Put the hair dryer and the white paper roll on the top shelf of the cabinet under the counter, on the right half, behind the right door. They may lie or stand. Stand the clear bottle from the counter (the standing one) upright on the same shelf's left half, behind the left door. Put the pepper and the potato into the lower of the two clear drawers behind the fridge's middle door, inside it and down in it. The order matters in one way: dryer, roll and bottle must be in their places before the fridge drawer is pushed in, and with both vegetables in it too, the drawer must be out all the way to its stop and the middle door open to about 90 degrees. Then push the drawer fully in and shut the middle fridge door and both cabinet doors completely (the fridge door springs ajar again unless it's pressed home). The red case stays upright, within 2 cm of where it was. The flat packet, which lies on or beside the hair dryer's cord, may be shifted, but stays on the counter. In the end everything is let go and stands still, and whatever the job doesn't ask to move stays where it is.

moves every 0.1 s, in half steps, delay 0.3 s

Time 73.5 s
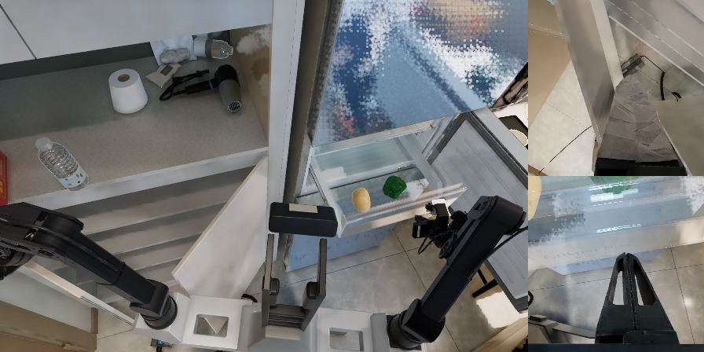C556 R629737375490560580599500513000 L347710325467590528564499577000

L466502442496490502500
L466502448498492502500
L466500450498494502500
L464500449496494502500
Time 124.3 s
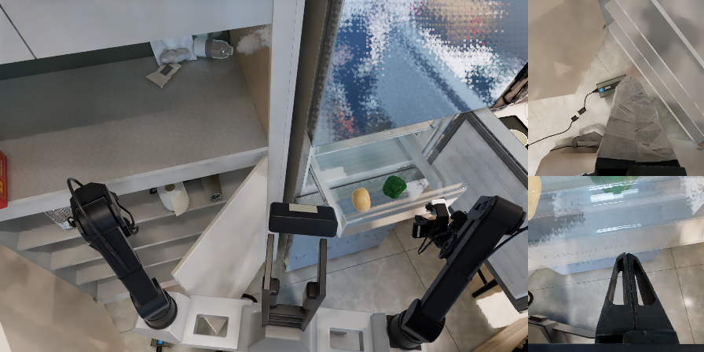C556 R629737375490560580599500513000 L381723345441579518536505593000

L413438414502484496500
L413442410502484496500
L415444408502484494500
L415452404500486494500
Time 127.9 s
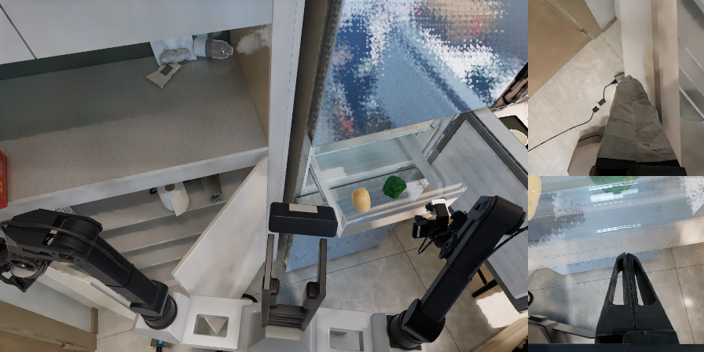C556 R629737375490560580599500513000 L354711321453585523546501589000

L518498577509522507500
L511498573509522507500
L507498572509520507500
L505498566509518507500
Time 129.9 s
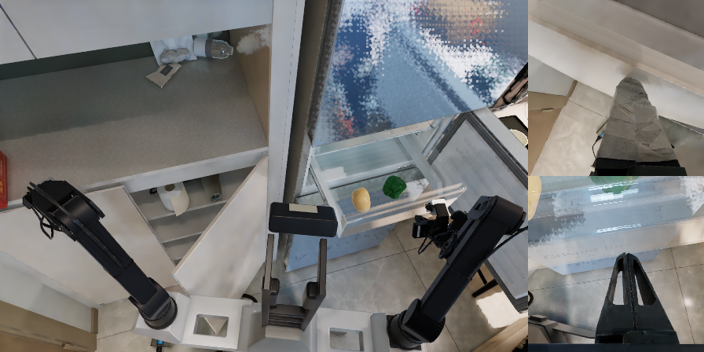C556 R629737375490560580599500513000 L359713366455571554577500563000

L499490518504504502500
L499490516504504502500
L499490516504504504500
L499490518504504504500
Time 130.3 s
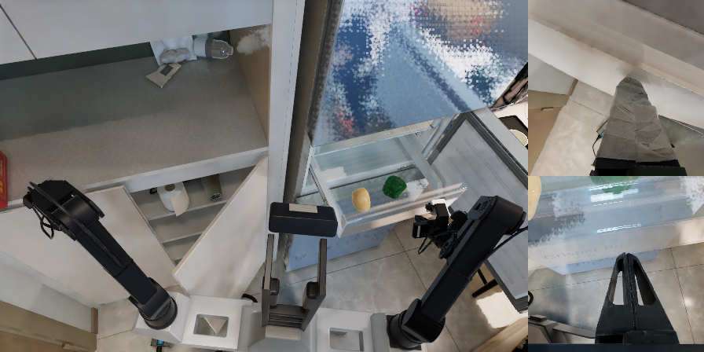C556 R629737375490560580599500513000 L359713366455572554577500564000

L499490518504504504500
L505480510504504504500
L508472501506504504500
L521454482504504502500
L527442464
L542450471500506502500
L557468486498512502500
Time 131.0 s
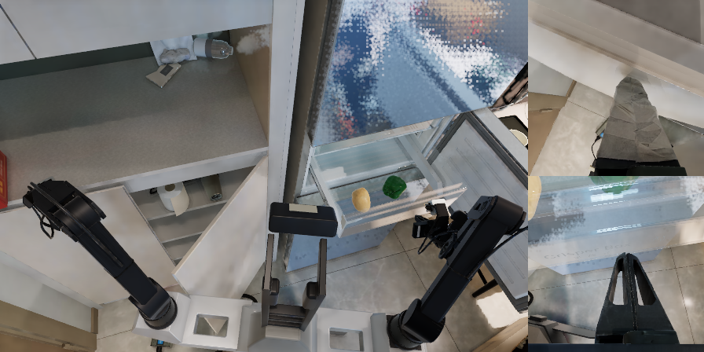C556 R629737375490560580599500513000 L360711366456571555578500562000

L588484499492520499500
L613490508490528499500
L627486511490534501500
L631488506490536501500
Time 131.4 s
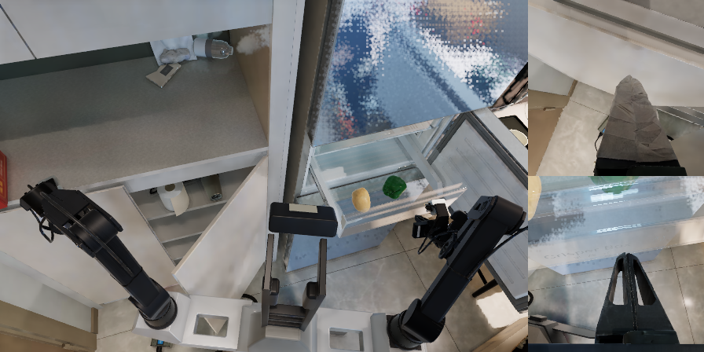C556 R629737375490560580599500513000 L369703361459571557582501558000

L633488504490538501500
L633490502490538499500
L634490500490538499500
L634488498490540499500
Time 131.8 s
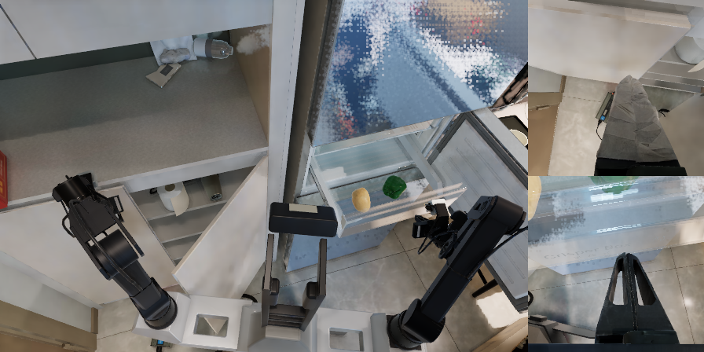C556 R629737375490560580599500513000 L394701362473576559593504537000

L636488496490542499500
L634486494492542501500
L634484492494544500500
L636486490492544499500
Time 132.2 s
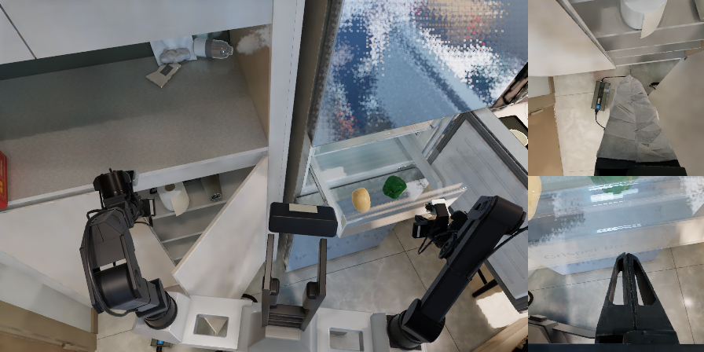C556 R629737375490560580599500513000 L420701362490582557599504512000

L635486486492544497500
L635488484492544499500
L631492482492542499500
L629494480492540499500
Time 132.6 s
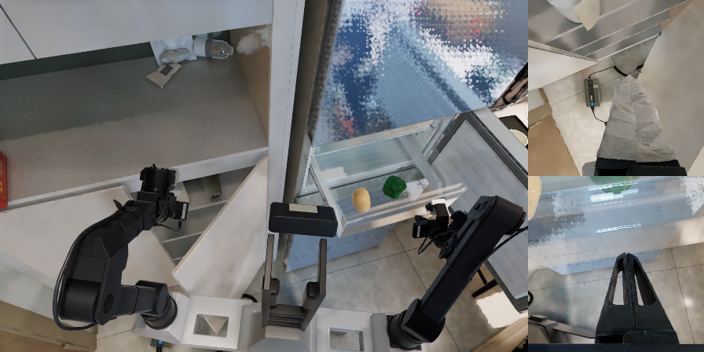C556 R629737375490560580599500513000 L446698359505585552599504484000

L607500482494532500500
L585504486496526500500
L550528492498516500500
L524550498500506500500
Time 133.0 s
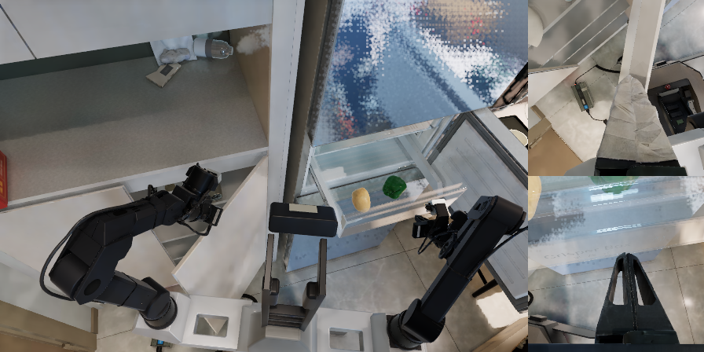C556 R629737375490560580599500513000 L470697356519588544591501458000

L502568498
L492574499
L479550508500494500500
L467526516500488500500
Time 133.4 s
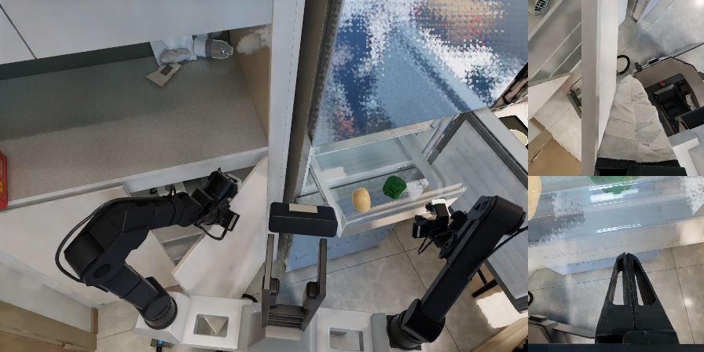C556 R629737375490560580599500513000 L480704355524588541587500450000

L462506525504486498500
L452502532506482500500
L435502545510474501500
L428502551512472499500
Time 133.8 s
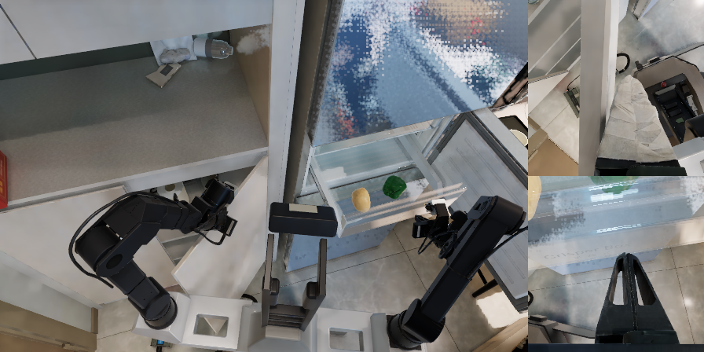C556 R629737375490560580599500513000 L477712356524588541588498452000

L426500560516468499500
L426500564516466499500
L436502561514470499500
L442500558514474501500
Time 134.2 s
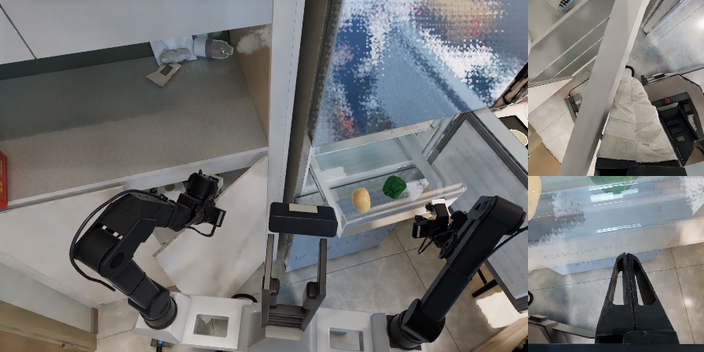C556 R629737375490560580599500513000 L467712364521584550593498464000

L452498556514476501500
L460498553514478501500
L467498547512482501500
L473498540510484501500
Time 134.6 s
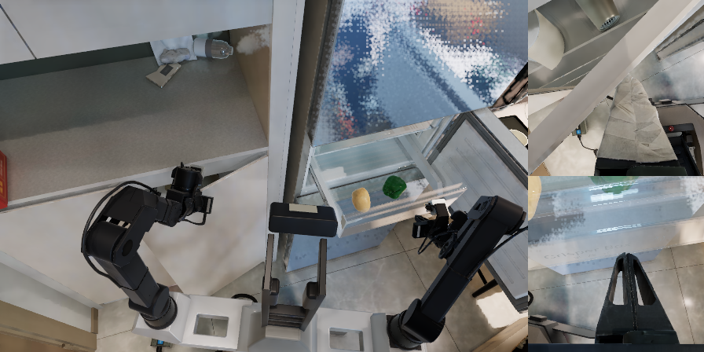C556 R629737375490560580599500513000 L457712375513579560598499480000

L477496538508486499500
L481494538510486499500
L479492542510484499500
L479492544510486501500
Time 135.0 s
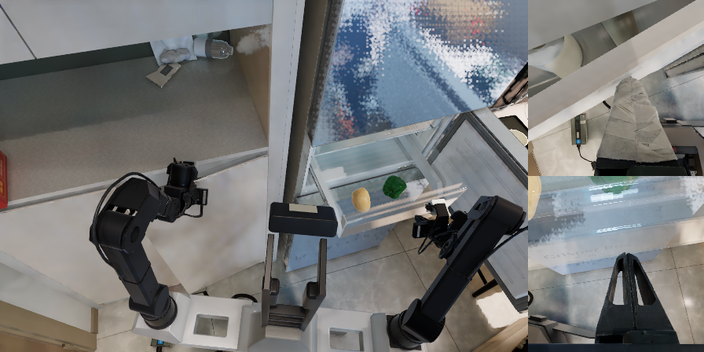C556 R629737375490560580599500513000 L451713382506575565600500490000

L481492540510488501500
L483492535510490501500
L488492529508492501500
L490492525506492500500
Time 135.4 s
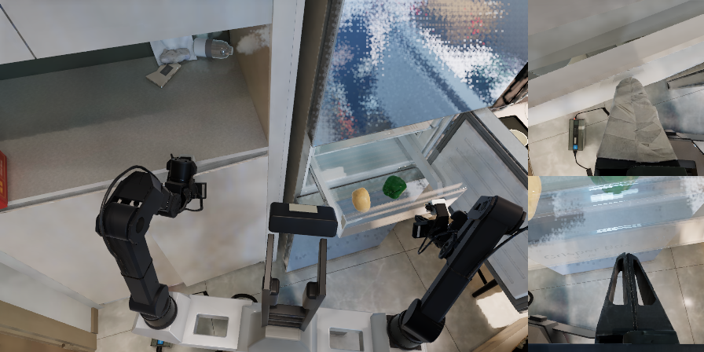C556 R629737375490560580599500513000 L449713388502573568600500497000

L493492517504494500500
L495490514
L495488514506496500500
L495488514506496500500
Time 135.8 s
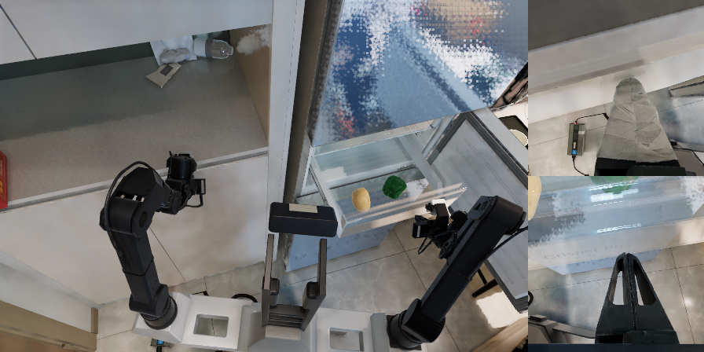C556 R629737375490560580599500513000 L447713391500572570600500501000

L495488514506496502500
L495488512506496502500
L495488512506498500500
L495488514506498500500
R499508510 L498480506506496500500
R495516518 L502474500506496502500
R492518533500496500500 L515454481506498502500
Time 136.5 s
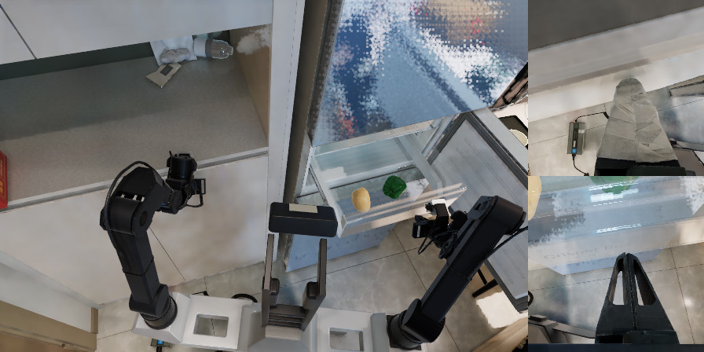C556 R629737375490560580599500513000 L447714391500572569600500501000

R489518541 L527442464506500500500
R489510547502498500500 L520432450516506499540
R485506547504498500500 L510430443524510498540
R479500564508496499500 L496442440526510498540
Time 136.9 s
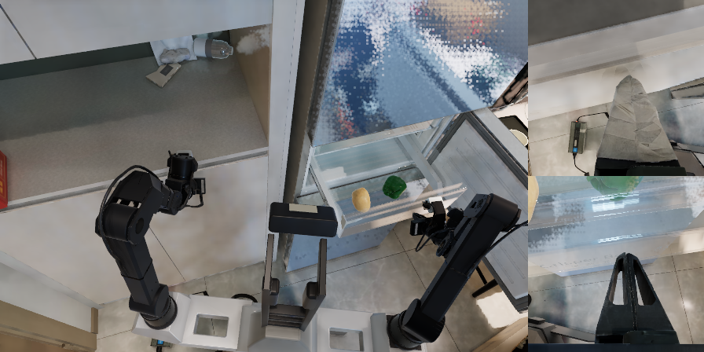C556 R628739379489559580599500514000 L448709389497571570600501503000

R474498578510498499500 L492450444526510498540
R469496593510498501500 L493466458518508499540
R465496603512496501500 L494476474512504499540
R466496607514496499500 L497488490506502500525
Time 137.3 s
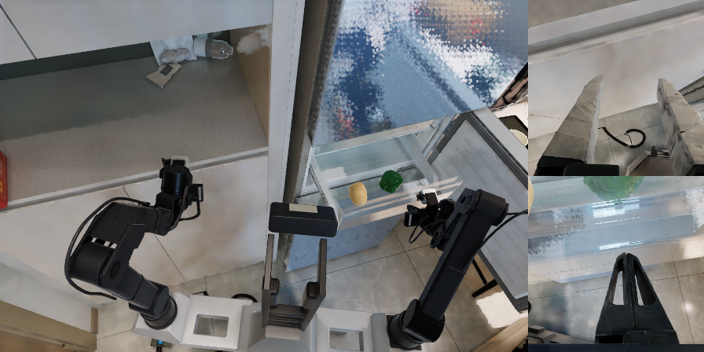C556 R626741388489558581599500513000 L450697379502560580600500497052

R466494607514496499500 L498494496504500500510
R466494605512498501500 L498496500
R466494605512498501500 L498496500
R467494599512498499500 L500496502
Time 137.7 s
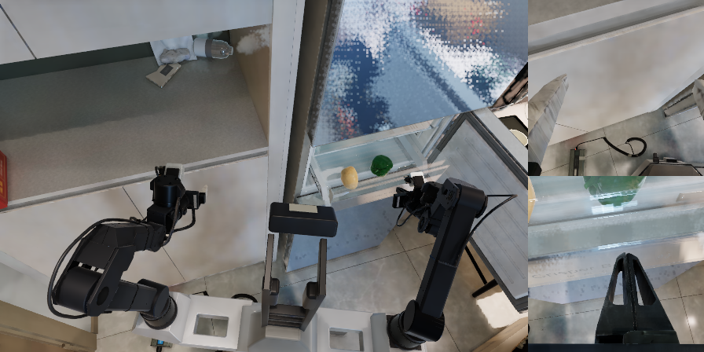C556 R620741406489553584599500513000 L449693374505554584600500494100

R469494593512498499500 L500496502
R475494570510498499500 L500496502
R482494553508498501500 L500496502
R485498541 L500496500
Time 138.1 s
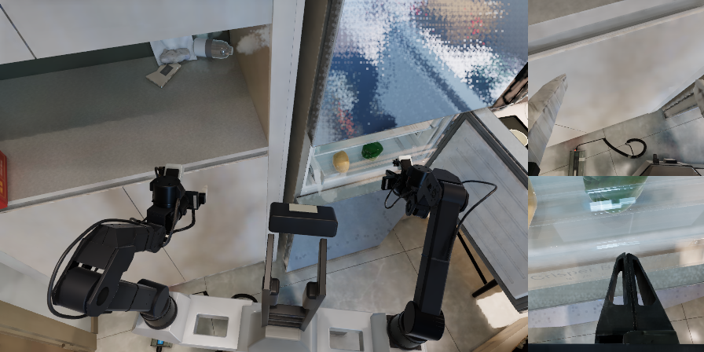C556 R615741425488548587599500514000 L449693374505554584600500494100

R485496541 L500496500
R487496535 L500496502
R486496531504500500500 L500496502
R492496521 L500496502
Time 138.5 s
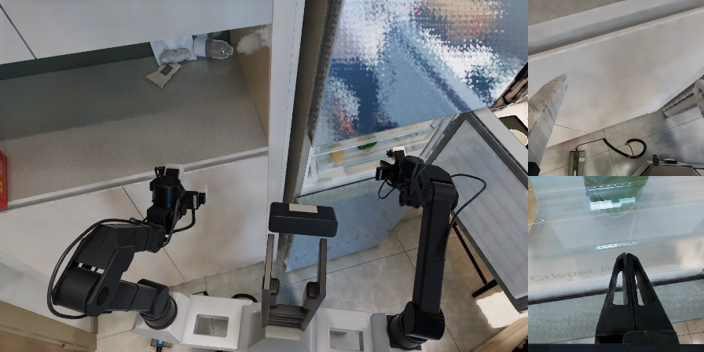C556 R612741434487545588599500514000 L449693374505554584600500494100

R493496511
R496496504
R496496504
R494496504
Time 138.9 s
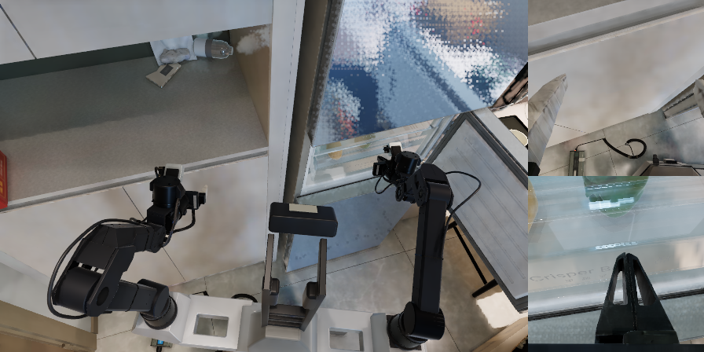C556 R611741438488544589599500514000 L449693374505554584600500494100

R494496504
R494496504
R496496504
R496496504
R494496504
R496496504
R496496504
R494496504
R496496504
R496496504
R500490494
R505484484502504500500
R521466460500510500500
R536454441496516500500
R562428437494522500500
R578408440492524503500
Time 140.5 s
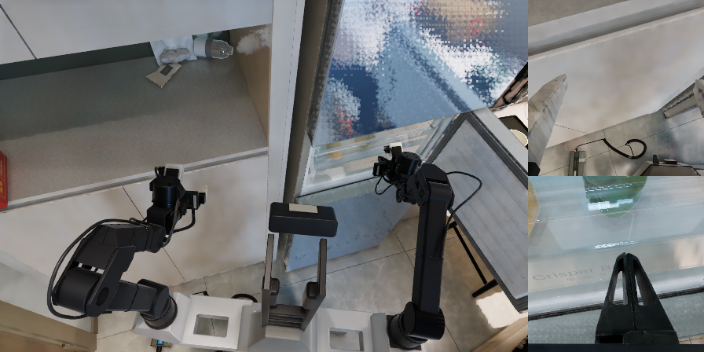C556 R611739436489544589599500512000 L449693374505553584600500494100

R586394442494524502500
R586392440496526502500
R583396436494526502500
R581398434494524502500
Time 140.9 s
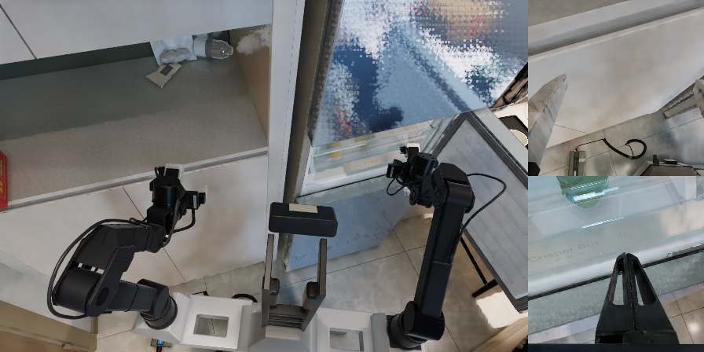C556 R622728425500549587600502499000 L449693374505553584600500494100

R583398432496526502500
R583398432498526500500
R583400430498526500500
R583400430498526500500
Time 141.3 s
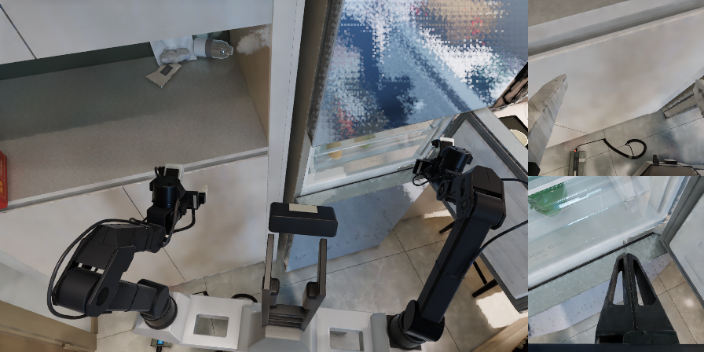C556 R638710413513554583598504482000 L449693374505553584600500494100

R585402428498528500500
R585404428498528500500
R587410425498528500500
R589414423498528500500
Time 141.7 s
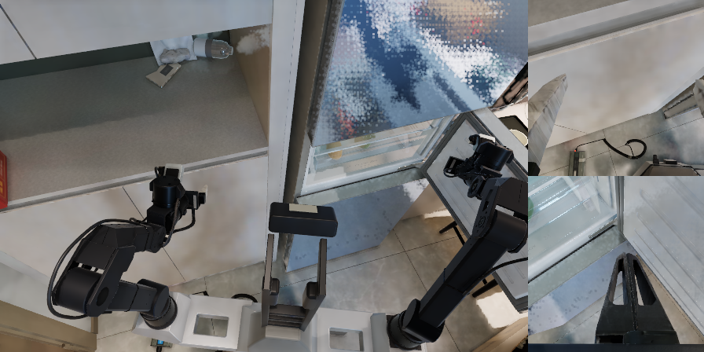C556 R653694399526558577594504466000 L449693374505553584600500494100

R594428421496528500500
R601436422496528500500
R607454424496528502500
R613470425496528502500
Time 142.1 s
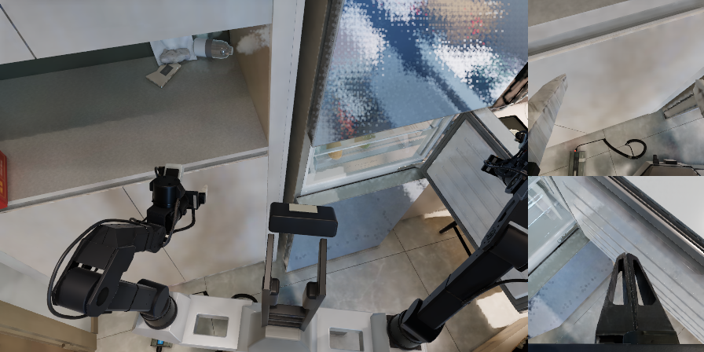C556 R670679385539561569586504448000 L449693374505553584600500494100

R617492425494528502500
R619502427492528505500
R617510427492528505500
R619514427494528502500
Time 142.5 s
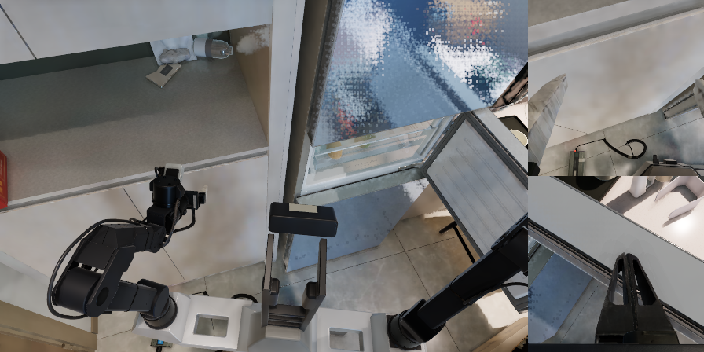C556 R690669370551562559574503433000 L449693374505553584600500494100

R611520428494526502500
R605524430494524502500
R574534448492518505500
R549542462493512509500
